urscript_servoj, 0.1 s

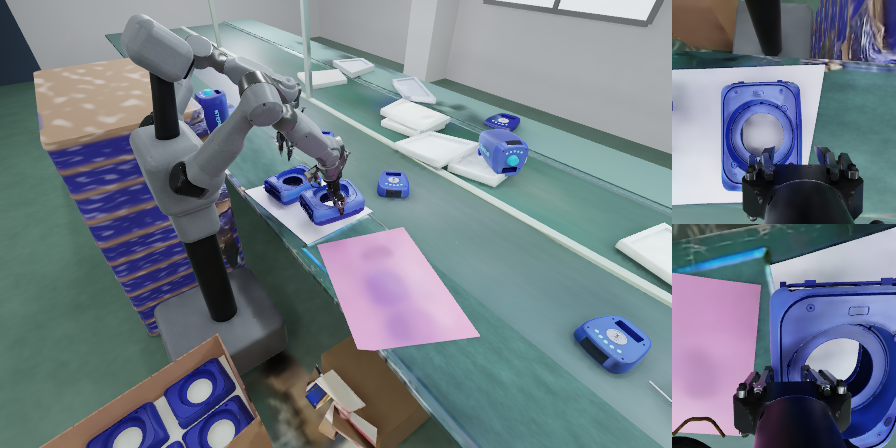R joints -95 -60 38 106 -8 29 -23, 478 -285 94, 20 -2 -98, 16 99 1, 34. L joints 110 66 -72 -87 -30 -45 67, 467 132 159, -13 0 -99, -9 100 2, 59. Camera -156 -1160 936, 44 63 -64, 82 -57 0
servoj([-1.6626, -1.0533, 0.6711, 1.8468, -0.1395, 0.5081, -0.4084]) # right
rq_move(156) # right
servoj([1.9115, 1.1593, -1.2590, -1.5237, -0.5224, -0.7788, 1.1677]) # left
rq_move(83) # left

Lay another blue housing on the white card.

servoj([-1.7564, -1.1238, 0.7842, 1.7872, -0.2378, 0.5892, -0.3361]) # right
rq_move(255) # right
rq_move(81) # left
